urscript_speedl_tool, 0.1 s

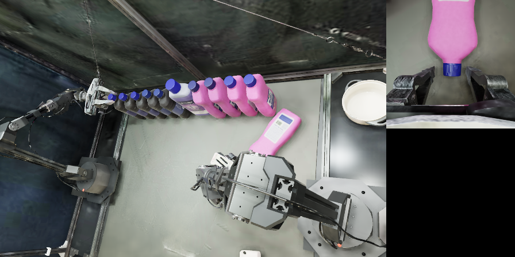R -266 804 165, 24 94 25, 72 -1 -69, 54. L -751 636 464, 95 25 -18, -18 0 -98, 25. Camera 823, -48 81 34, 86 51 0

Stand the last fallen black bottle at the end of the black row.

speedl(in_tool([0.000, 0.000, 0.000, 0.00, 0.00, 0.00]), a=5) # right
rq_move(1) # right
speedl(in_tool([0.003, 0.002, 0.003, 0.00, 0.00, 0.00]), a=5) # left
rq_move(255) # left
